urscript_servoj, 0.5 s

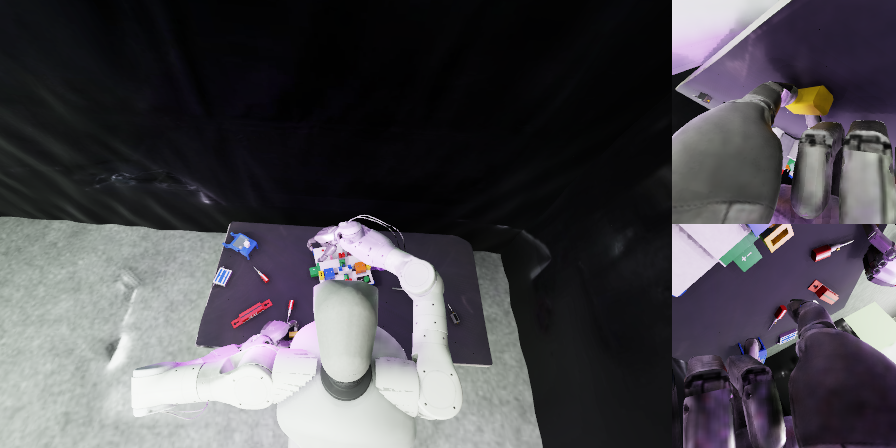R joints 100 -2 -31 54 -66 10 16, 494 132 159, -31 31 -90, -82 -57 9, 49, tips -44 -65 202, -41 -123 200, -18 -75 99, 1 -78 91, 19 -87 80. L joints 144 -104 -113 124 -120 -24 -20, 199 188 12, 7 -48 -87, 99 15 0, 17, tips -40 83 194, -40 110 196, -17 75 101, 3 76 93, 21 82 84. Camera -86 36 1324, 53 2 -85, 8 -100 2
servoj([1.7502, -0.0334, -0.5395, 0.9455, -1.1446, 0.1784, 0.2714]) # right
rq_move(122) # right
set_thumb([-0.044, -0.065, 0.202]) # right
set_index([-0.041, -0.123, 0.200]) # right
set_middle([-0.018, -0.075, 0.099]) # right
set_ring([0.001, -0.078, 0.091]) # right
set_little([0.019, -0.087, 0.080]) # right
servoj([2.5157, -1.8200, -1.9675, 2.1581, -2.0953, -0.4267, -0.3525]) # left
rq_move(209) # left
set_thumb([-0.040, 0.083, 0.194]) # left
set_index([-0.040, 0.110, 0.196]) # left
set_middle([-0.017, 0.075, 0.101]) # left
set_ring([0.003, 0.076, 0.093]) # left
set_little([0.021, 0.082, 0.084]) # left

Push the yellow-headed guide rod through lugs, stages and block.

rq_move(116) # right
set_thumb([-0.044, -0.066, 0.202]) # right
set_index([-0.040, -0.123, 0.200]) # right
servoj([2.4259, -1.6316, -1.9157, 2.2544, -2.0175, -0.5341, -0.4348]) # left
rq_move(227) # left
set_thumb([-0.041, 0.082, 0.195]) # left
